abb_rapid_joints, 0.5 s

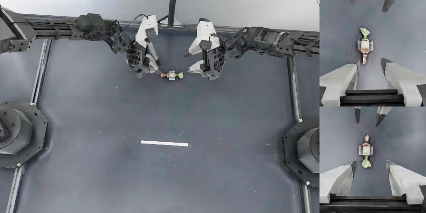R joints -47 17 25 -112 -34 76, 254 -60 78, -4 71 -71, 100 7 1, 47. L joints 44 24 18 111 -40 -95, 239 38 56, -18 -72 -68, -94 -8 33, 33. Camera -160 16 858, 32 1 -95, 6 -100 1
T_ROB_R: MoveAbsJ [-47.5,17.1,24.9,-111.7,-34.4,75.6], vmax, fine, tool0;
T_ROB_R: g_MoveTo 47.2;
T_ROB_L: MoveAbsJ [44.5,23.9,18.1,110.7,-39.6,-94.7], vmax, fine, tool0;
T_ROB_L: g_MoveTo 32.8;

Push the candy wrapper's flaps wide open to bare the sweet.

T_ROB_R: MoveAbsJ [-47.8,16.0,25.1,-112.9,-34.9,76.9], vmax, fine, tool0;
T_ROB_R: g_MoveTo 46.5;
T_ROB_L: MoveAbsJ [45.0,20.7,18.6,113.8,-40.9,-98.4], vmax, fine, tool0;
T_ROB_L: g_MoveTo 34.6;
